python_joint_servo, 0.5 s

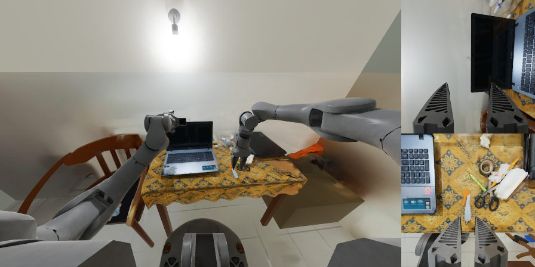R joints 20 -38 -107 -66 154 -63 -54, 403 -218 68, 0 0 -100, 9 -100 0, 42. L joints 45 28 30 -121 82 42 -69, 573 202 318, 92 8 -38, -38 -3 -93, 120. Base. Camera -119 24 621, 87 -1 -50, -1 -100 0
right.servo_j([0.347, -0.658, -1.859, -1.146, 2.690, -1.106, -0.950])
right.gripper.move(0.042)
left.servo_j([0.786, 0.487, 0.521, -2.111, 1.427, 0.727, -1.203])
left.gripper.move(0.120)
base.move(0.000, 0.000, 0.000)

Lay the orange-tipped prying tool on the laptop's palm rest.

right.servo_j([0.309, -0.638, -1.861, -1.119, 2.630, -1.089, -0.893])
right.gripper.move(0.041)
left.gripper.move(0.119)
